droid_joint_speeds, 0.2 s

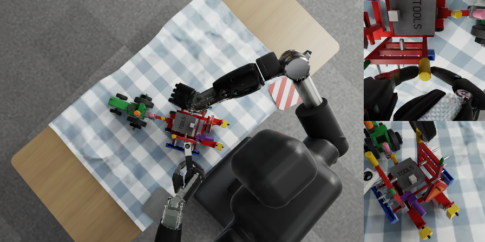R joints -136 -42 109 -85 -28 46 33, 402 -4 186, 5 -10 -99, 87 50 0, 15, tips 18 31 143, 0 72 138, -2 40 81, -17 39 79, -33 39 78. L joints -19 75 -15 -140 -105 -18 22, 239 127 209, 58 -49 -65, -65 -76 -1, 21, tips 5 30 145, 20 76 136, 14 40 79, 28 40 75, 44 41 72. Camera 292 112 1104, 7 -7 -99, -70 -72 0

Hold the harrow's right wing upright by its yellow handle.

[-0.03, 0.06, 0.02, -0.02, 0.02, 0.07, 0.01, 1.00, 0.000, 0.000, 0.000, 0.000, 0.000, 0.000, 0.000, 0.000, 0.000, 0.000, 0.000, 0.000, 0.000, 0.000, 0.000, -0.42, -0.13, -0.26, -0.01, 0.03, -0.20, -0.09, 0.98, 0.000, 0.000, 0.000, 0.000, 0.000, 0.000, 0.000, 0.000, 0.000, 0.000, 0.000, 0.000, 0.000, 0.000, 0.000]
